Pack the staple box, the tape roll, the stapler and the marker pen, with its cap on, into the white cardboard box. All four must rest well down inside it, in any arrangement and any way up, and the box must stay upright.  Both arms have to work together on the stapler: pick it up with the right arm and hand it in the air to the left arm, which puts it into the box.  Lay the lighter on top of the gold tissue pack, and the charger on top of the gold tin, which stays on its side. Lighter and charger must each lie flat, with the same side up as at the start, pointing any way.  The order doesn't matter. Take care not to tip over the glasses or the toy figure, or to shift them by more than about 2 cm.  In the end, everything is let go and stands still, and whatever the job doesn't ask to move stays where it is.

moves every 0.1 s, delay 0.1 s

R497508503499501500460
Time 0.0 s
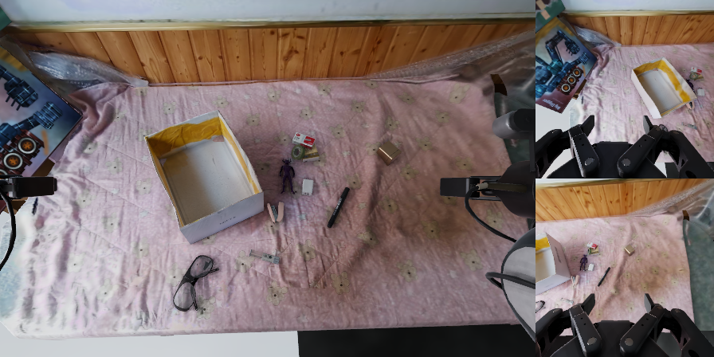C562 R584620309499589546600503497089e570567160 L402616310500587549600500500089e423569160

R493517506497503500460
R488526511495505500460
R486529514495505500461
R487530514495505500471
R487530513496505500480
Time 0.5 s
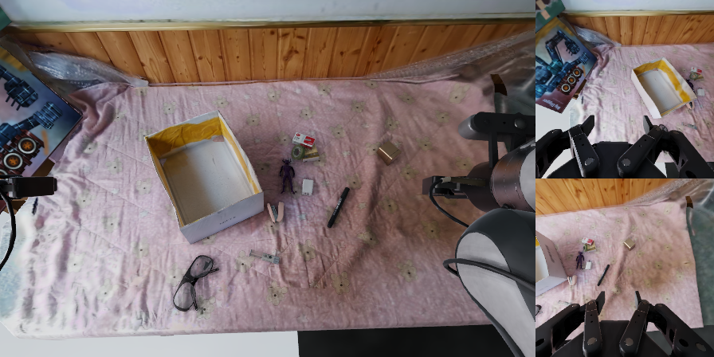C562 R579633314502592539599502489049e569558170 L402616310500587549600500500089e423569160

R486529512495505500490
R486530512495505501500
R486530513495505501500
R487529514495505501500
R486529513495506500500
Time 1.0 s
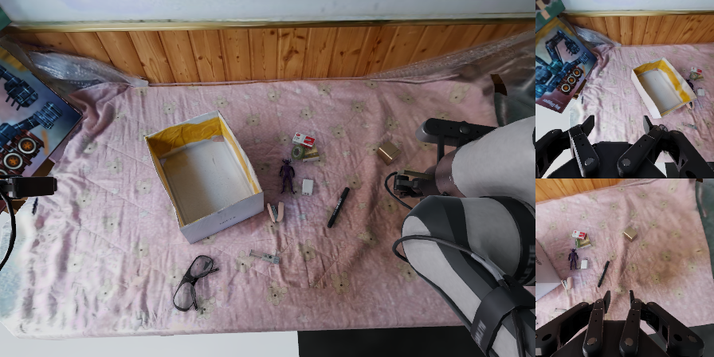C562 R572649319504596529598502480039e568548188 L402616310500587549600500500089e423569160

R486529513495506501500
R487530513495505501500
R488530514495505501500
R487529514495505501500
R486529513496505501500
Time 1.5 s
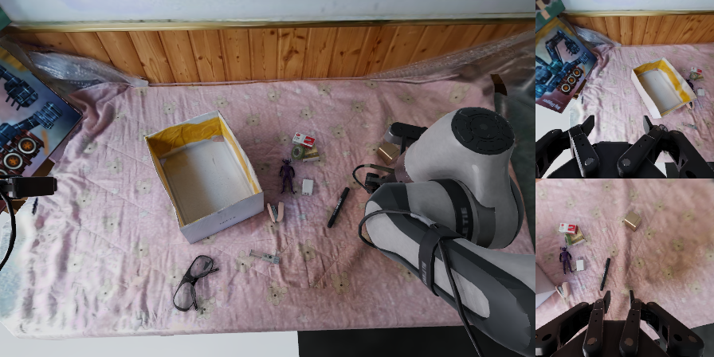C562 R565665325505598519595501470039e567541211 L402616310500587549600500500089e423569160

R488529513496505501500
R488530513495505501500
R488531514495505501500
R487530514495505501500
R487530513495505502500
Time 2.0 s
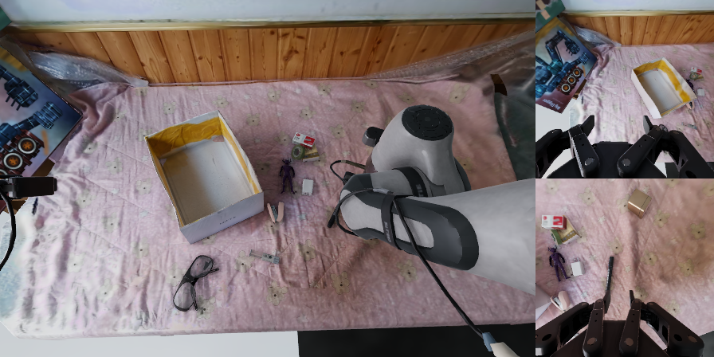C562 R558681331504599510592500461039e566541233 L402616310500587549600500500089e423569160

R488527513496505502500
R493517509498503501500
R494514506498502500500
R493513505498503501500
R492516507497503501500
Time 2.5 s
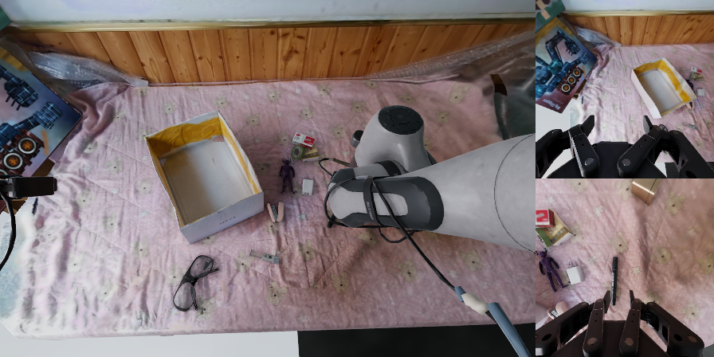C562 R555690335502600505590500456039e567544247 L402616310500587549600500500089e423569160

R494514507498502501500
R496506505
R497505502499501500500
R498506502
R497508503499501501500
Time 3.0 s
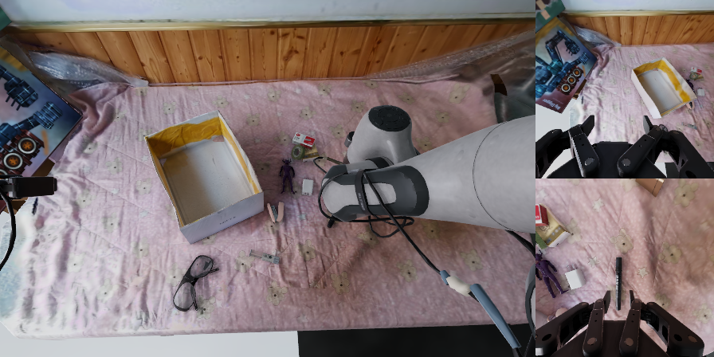C562 R552696337501600501588500453039e567547254 L402616310500587549600500500089e423569160

R497507504
R497506504499501501500
R497506503
R498504502
hold
